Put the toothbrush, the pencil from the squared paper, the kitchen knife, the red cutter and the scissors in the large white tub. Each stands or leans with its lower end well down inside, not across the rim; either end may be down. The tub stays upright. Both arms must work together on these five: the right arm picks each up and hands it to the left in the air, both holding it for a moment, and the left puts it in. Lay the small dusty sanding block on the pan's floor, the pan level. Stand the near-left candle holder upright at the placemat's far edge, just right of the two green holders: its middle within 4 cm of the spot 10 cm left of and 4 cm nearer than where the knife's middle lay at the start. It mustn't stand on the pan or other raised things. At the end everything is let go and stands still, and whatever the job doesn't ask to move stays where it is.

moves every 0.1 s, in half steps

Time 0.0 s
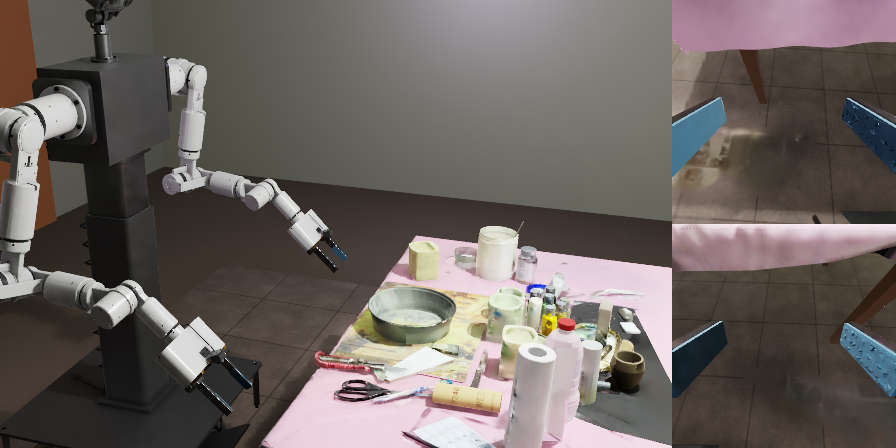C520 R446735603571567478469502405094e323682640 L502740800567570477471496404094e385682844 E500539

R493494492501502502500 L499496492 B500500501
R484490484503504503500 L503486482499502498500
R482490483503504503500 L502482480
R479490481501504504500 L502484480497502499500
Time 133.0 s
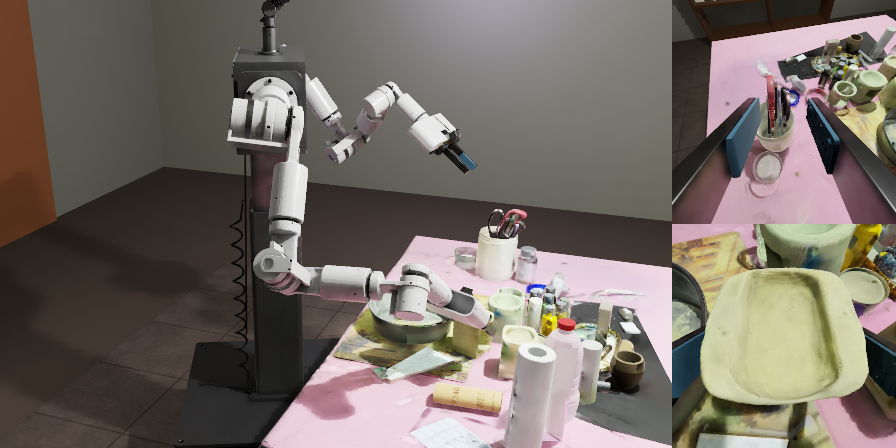C520 R579715649551566555574500432094e472668615 L594653765566559453442500419036e517649849 E500539

hold
R483470481
R466440464
R460434458
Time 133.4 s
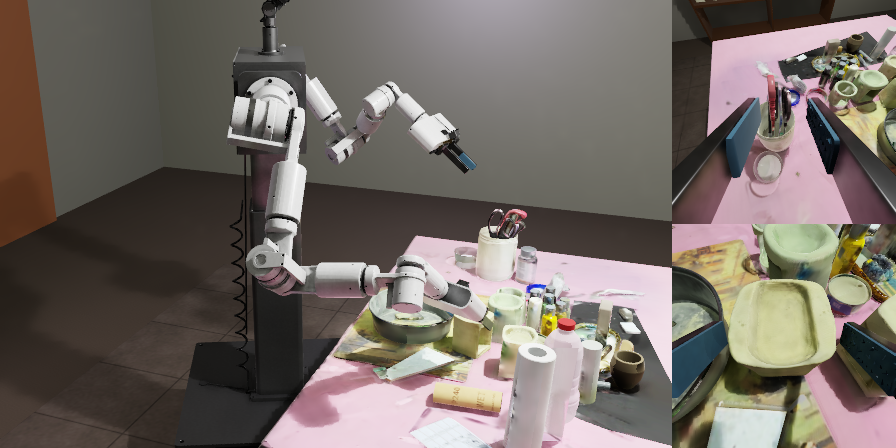C520 R575707645551566555573500432094e469666610 L594653766566559453442500419036e516649849 E500539

R458434457
R460434458
R461434456
R477464477
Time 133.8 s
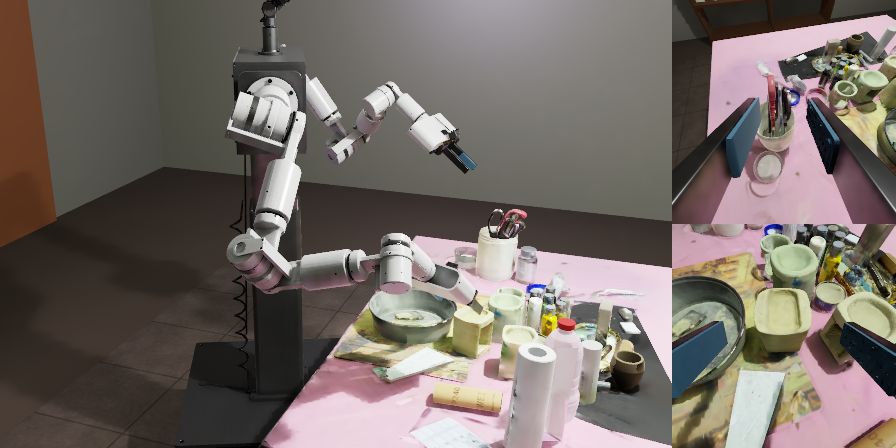C520 R568694636551566555573500432094e464661602 L594653766566559453442500419036e517649849 E500539

R494492496
hold
hold
hold
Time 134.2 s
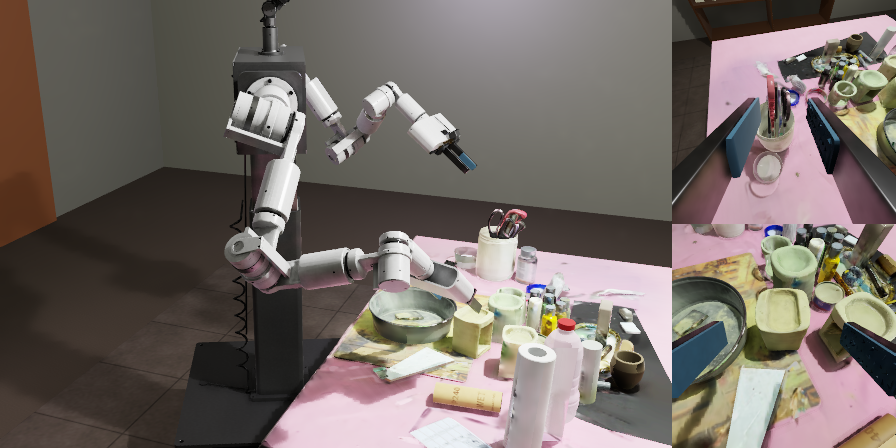C520 R567693635551566555573500432094e463660602 L594653765566559453442500419036e517649849 E500539

hold
hold
hold
hold
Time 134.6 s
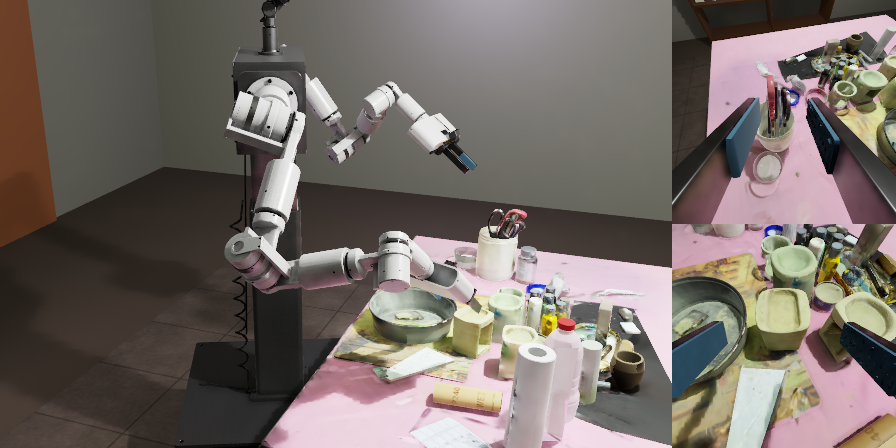C520 R567693635551566555573500432094e463660602 L594653765566559453442500419036e517649849 E500539

hold
hold
hold
hold
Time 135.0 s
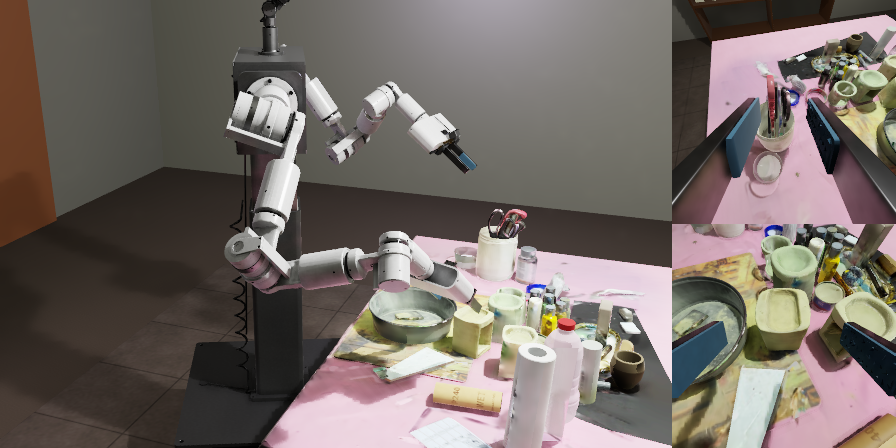C520 R567693635551566555573500432094e463660602 L594653765566559453442500419036e517649849 E500539

done
